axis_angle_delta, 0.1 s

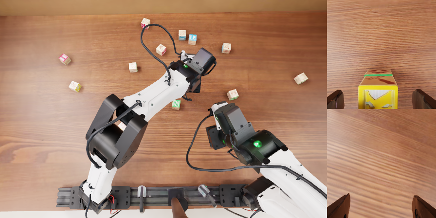R 211 -144 85, 39 12 -91, 29 -96 0, 56. L 398 -44 56, 40 -4 -91, -11 -99 0, 63. Camera 64 30 787, 30 1 -95, -1 -100 -1

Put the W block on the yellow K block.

right rotation: -0.37 -0.28 0.89 0.1; gripper: 5.6
left position: -0.4 0.0 2.9; rotation: -0.60 -0.80 0.00 2.3; gripper: 6.4
